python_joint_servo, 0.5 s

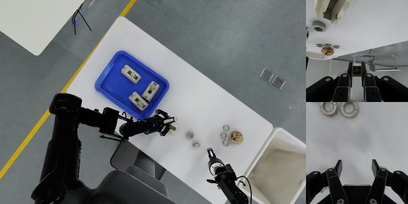R joints 44 -36 -8 84 -37 -13 -41, 268 -282 53, 19 -8 -98, -58 -81 -4, 62. L joints -38 24 5 -95 121 5 27, 310 32 150, 57 -58 -58, 71 71 -1, 17. Camera 306 148 1003, 3 2 -100, 56 -83 0
right.servo_j([0.764, -0.631, -0.135, 1.471, -0.640, -0.227, -0.721])
right.gripper.move(0.062)
left.servo_j([-0.669, 0.410, 0.093, -1.657, 2.116, 0.083, 0.477])
left.gripper.move(0.017)

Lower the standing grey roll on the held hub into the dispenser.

right.servo_j([0.919, -0.603, -0.110, 1.402, -0.059, -0.175, -0.775])
left.gripper.move(0.011)
